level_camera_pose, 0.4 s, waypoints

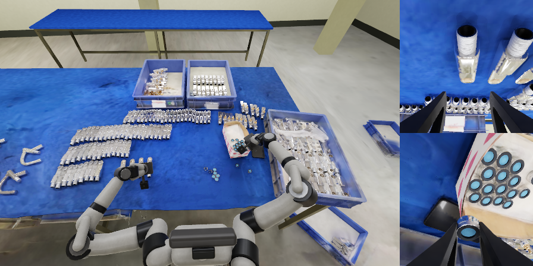R 331 885 613, 4 97 25, -56 -19 81, 22. L -308 933 489, -8 84 54, -99 1 -15, 45. Camera 1013, 1 77 63, 100 -2 0
R583721403504597525444481581022 L423733372492584554401501485045

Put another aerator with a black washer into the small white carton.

R569722418505593536448472581000 L423733372492584554401501485046
